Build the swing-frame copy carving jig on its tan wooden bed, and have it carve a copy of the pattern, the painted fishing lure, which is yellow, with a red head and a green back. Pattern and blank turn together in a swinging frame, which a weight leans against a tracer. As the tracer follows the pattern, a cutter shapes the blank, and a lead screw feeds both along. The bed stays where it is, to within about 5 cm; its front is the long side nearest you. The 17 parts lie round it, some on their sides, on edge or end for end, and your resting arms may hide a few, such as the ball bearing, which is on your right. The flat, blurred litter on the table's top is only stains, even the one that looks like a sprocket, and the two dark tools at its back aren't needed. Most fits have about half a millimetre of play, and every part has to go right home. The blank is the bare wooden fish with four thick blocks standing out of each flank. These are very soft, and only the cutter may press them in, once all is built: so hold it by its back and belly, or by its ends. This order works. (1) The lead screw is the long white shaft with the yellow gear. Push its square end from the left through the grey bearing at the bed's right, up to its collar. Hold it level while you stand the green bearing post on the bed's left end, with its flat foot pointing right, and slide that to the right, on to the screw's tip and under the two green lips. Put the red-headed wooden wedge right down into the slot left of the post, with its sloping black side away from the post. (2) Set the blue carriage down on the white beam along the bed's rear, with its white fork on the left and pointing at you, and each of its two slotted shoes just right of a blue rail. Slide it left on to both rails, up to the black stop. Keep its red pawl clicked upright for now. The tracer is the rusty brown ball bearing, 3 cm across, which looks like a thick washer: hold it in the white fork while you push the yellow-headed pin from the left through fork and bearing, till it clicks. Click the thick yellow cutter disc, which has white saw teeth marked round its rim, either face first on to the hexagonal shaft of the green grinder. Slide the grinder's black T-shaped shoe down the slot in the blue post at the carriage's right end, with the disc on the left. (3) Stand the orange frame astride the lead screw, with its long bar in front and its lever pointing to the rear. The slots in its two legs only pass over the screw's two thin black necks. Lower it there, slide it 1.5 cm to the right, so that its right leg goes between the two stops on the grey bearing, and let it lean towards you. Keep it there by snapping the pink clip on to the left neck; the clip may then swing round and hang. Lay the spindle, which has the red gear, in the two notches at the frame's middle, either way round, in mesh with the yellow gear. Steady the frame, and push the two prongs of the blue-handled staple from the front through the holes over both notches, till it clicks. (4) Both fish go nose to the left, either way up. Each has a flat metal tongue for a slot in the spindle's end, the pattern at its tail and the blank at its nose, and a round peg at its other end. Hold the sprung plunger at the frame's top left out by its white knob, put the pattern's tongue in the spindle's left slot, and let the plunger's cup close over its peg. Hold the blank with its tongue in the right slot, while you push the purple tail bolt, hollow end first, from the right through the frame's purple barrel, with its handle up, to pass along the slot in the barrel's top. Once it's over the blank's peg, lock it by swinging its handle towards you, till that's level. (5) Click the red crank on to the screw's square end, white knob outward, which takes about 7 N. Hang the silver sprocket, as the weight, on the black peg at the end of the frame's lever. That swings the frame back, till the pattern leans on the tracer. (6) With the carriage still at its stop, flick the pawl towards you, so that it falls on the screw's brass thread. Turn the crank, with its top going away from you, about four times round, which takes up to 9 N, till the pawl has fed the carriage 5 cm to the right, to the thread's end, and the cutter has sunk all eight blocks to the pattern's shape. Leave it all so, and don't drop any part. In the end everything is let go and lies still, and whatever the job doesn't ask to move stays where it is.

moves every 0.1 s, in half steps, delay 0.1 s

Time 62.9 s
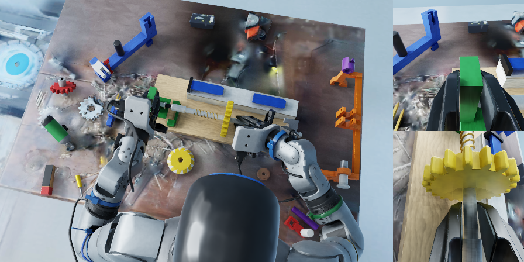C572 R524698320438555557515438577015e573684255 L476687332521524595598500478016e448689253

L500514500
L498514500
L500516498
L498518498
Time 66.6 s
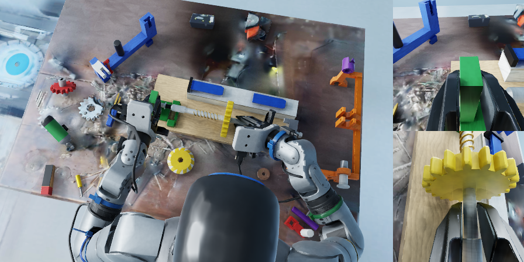C572 R524698320438555557516438577014e573684255 L476692332521524595598500478016e448689250

L498504498
L498504498
L498504498
L498504498
R500500502 L498504498
R498500502500500502490 L500504498
L500504498
L500504498
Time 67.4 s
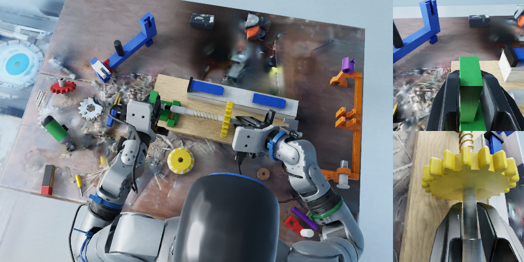C572 R523698319438555556515438577014e573684255 L476692332521524595598500479016e448689250

L500504498
hold
hold
hold
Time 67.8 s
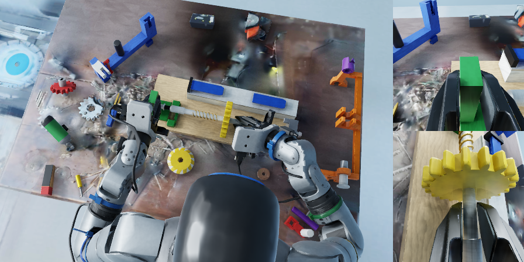C572 R523698319438554556516438577014e573684255 L476692332520524595598500479016e448689250

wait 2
L502502498
L504502497498500500490
L506502497
L508502497
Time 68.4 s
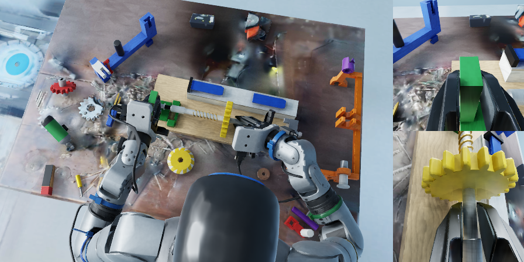C572 R523698320438554556516438577014e573684255 L476692332520524595598500480016e448689250

L510504497
L512504496
L512502496498504498490
L512502496498506498490
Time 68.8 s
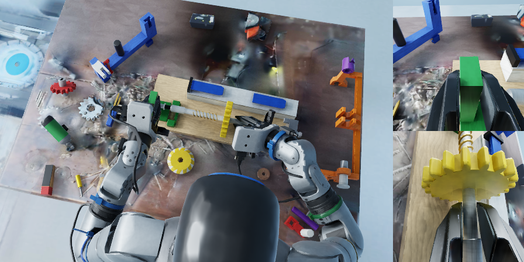C572 R523698320438554556516438577014e573684255 L476692332518524595598500481016e449690250

L512502496498506498490
L516502498498506498490
L517502495497508496490
L517502495497508496490
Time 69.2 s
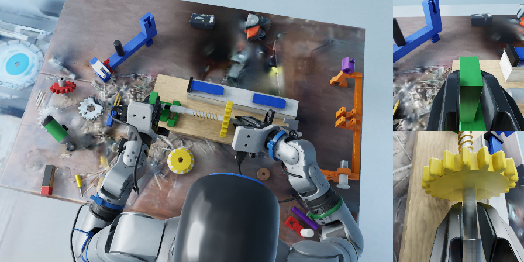C572 R523698320438554556516438577014e573684255 L476692332518525595598500481016e449690250

L519502495497506496490
L523502494498506498490
L525502494
L527500494500506498490
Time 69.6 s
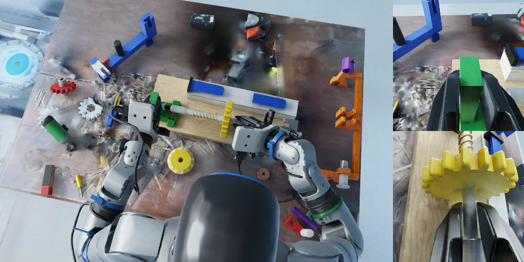C572 R523698320438554556516438577014e573684255 L476692332517525595598500482016e449690250

L528500496500506498490
L528502496499508496490
L500500500500500500490
hold
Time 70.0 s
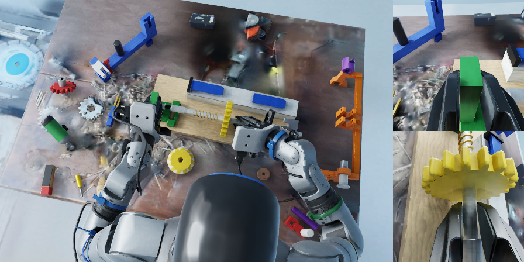C572 R523698320438554556516438577014e573684255 L476692332514525596599502485016e450690251

hold
L506500499
L502496502502502500490
L498494502
L500496502501508496490
L500500502499514494490
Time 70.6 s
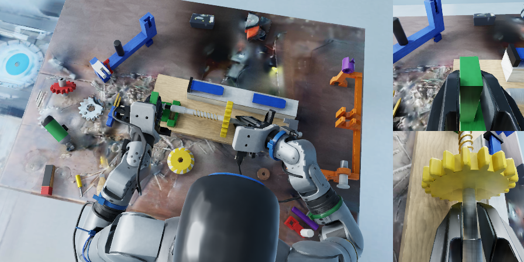C572 R523698320438554556516438577014e573684255 L476692332515525596599502484016e449690251

L500500502499510496490
hold
hold
hold
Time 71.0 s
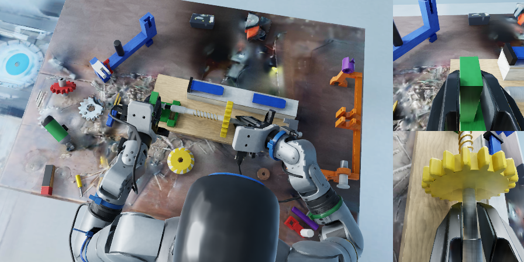C572 R523698320438554557516438577014e573684255 L476692332520525595598500479016e448689250

hold
R500498500501500504490
hold
hold
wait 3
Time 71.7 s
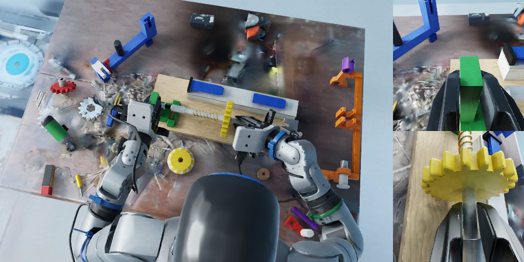C572 R523698320437553557517438577013e573684254 L476692332520525595598500479016e448689250

hold
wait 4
L504498501502500500490
L507498503504500497490
L509498503
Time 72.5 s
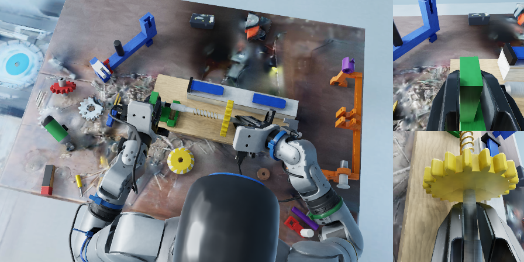C572 R523698320437553557517438576013e572684254 L476692332520525595598499479016e448689250

L510496502506502497490
L510496500
L510496500
L512496500502504498490
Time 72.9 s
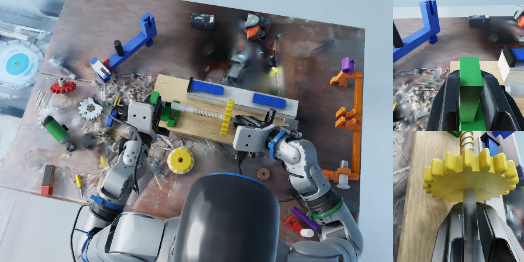C572 R523698320437553557517438576013e572684254 L476692332520523595598500480016e449690250

L512496500
L514496498501504496490
L516496498501506496490
L516496498501506496490
L518496497501506496490
L522496497501504496490
L526496496
L530498495502504498490
